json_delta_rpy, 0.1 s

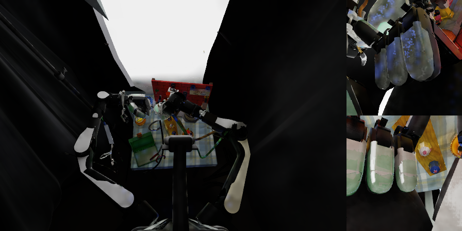R 494 5 187, 19 -64 -74, -1 -76 66, 31, tips 49 106 69, 59 58 79, 27 85 -5, 45 78 -12, 57 81 -32. L 397 151 275, -61 -65 44, 54 -76 -36, 10, tips 38 -91 70, 40 -59 75, 18 -76 6, 34 -76 -8, 48 -75 -21. Camera -30 3 1076, 47 2 -88, 1 -100 -1

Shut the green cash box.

{"right": {"position": {"x": -9.1, "y": -9.5, "z": 2.0}, "rotation": {"roll": 0.2, "pitch": -0.5, "yaw": -1.6}, "grip": 0.39}, "left": {"position": {"x": -2.4, "y": 4.9, "z": -9.9}, "rotation": {"roll": 0.2, "pitch": -2.7, "yaw": -0.7}, "grip": 0.39, "thumb": {"thumb_x": -0.2, "thumb_y": -2.5, "thumb_z": 0.7}, "index": {"index_x": 0.2, "index_y": 2.4, "index_z": 1.0}}}
